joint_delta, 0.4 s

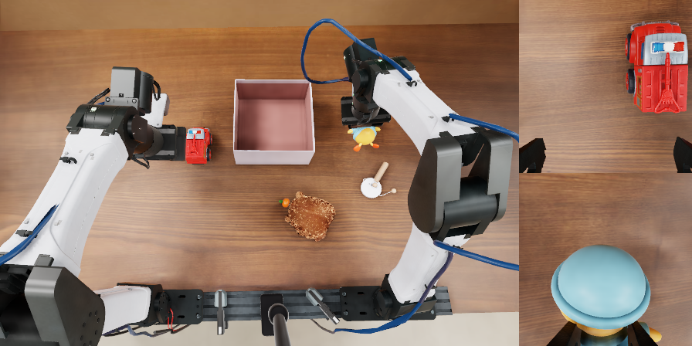R joints 8 119 90 -54 15 9, 418 -234 68, 14 -25 -96, -5 -97 25, 30. L joints -4 89 68 -54 -2 -2, 327 231 139, 26 0 -96, -3 -100 -1, 79. Camera 61 29 780, 30 -1 -95, -2 -100 0

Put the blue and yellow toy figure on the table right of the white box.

R501509485524501499470 L500500500500500500501
